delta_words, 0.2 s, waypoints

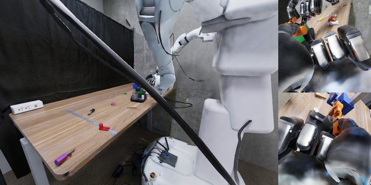R 48 154 918, -65 7 -76, -4 -100 -5, 11, tips -18 -151 240, -19 -172 241, -5 -143 145, 21 -138 143, 37 -147 131. L 87 157 789, -10 -37 93, 33 87 38, 13, tips -39 155 227, -40 180 226, -20 155 132, 0 156 130, 15 166 116. Camera 294, 0 26 97, 100 0 0

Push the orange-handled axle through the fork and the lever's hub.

R left 1 near 5 tipaway 1 tipleft 1 close 11t500500500i500500500m500500500r500500500 L tipaway 0 close 13t500500500i500500500
